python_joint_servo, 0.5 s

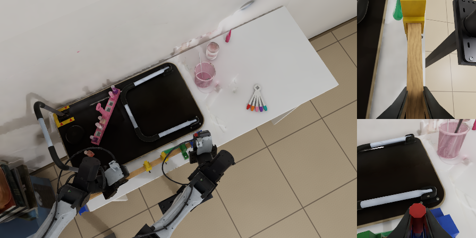R joints -70 39 21 -27 -50 -34, 187 -389 134, 87 -17 -46, -22 -97 -6, 14. L joints -48 89 57 -29 31 27, 174 -77 112, -10 -65 -75, -98 -4 17, 16. Camera 15 -224 1249, 23 -12 -97, -45 -89 0
right.servo_j([-1.220, 0.684, 0.368, -0.480, -0.864, -0.589])
right.gripper.move(0.014)
left.servo_j([-0.846, 1.546, 0.990, -0.505, 0.540, 0.476])
left.gripper.move(0.016)

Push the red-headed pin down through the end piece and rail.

right.servo_j([-1.235, 0.683, 0.299, -0.431, -0.867, -0.607])
right.gripper.move(0.008)
left.servo_j([-0.846, 1.546, 0.992, -0.503, 0.538, 0.473])
left.gripper.move(0.000)
